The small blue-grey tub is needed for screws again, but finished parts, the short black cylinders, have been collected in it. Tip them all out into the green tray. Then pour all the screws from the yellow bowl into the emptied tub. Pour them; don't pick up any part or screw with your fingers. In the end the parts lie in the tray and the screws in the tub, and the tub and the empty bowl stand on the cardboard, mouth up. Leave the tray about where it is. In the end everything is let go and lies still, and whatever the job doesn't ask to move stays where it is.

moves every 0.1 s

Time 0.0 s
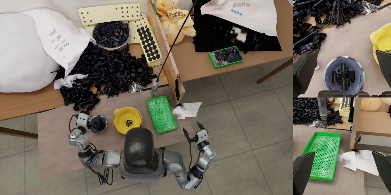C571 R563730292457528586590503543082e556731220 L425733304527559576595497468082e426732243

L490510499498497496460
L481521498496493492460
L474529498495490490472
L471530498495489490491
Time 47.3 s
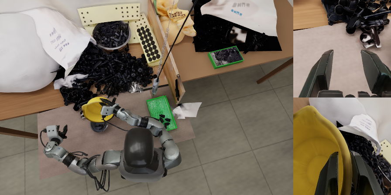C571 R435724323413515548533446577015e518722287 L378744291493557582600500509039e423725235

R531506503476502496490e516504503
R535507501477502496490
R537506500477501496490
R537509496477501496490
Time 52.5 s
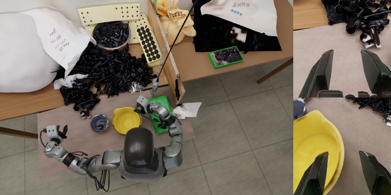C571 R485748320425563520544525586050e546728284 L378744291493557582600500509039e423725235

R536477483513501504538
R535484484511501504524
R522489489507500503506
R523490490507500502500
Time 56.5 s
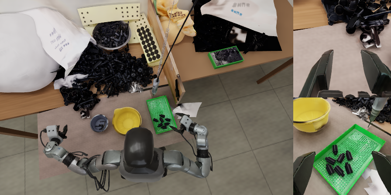C571 R540738300421545542548502588080e574722237 L378744291493557582600500509039e423725235

hold
hold
hold
hold
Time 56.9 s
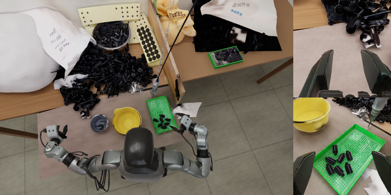C571 R540738300421545542548502588080e574722237 L378744291493557582600500509039e423725235

hold
hold
hold
hold
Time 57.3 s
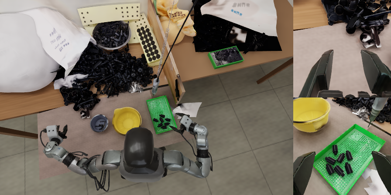C571 R540738300421545542548502588080e574722237 L378744291493557582600500509039e423725235

done
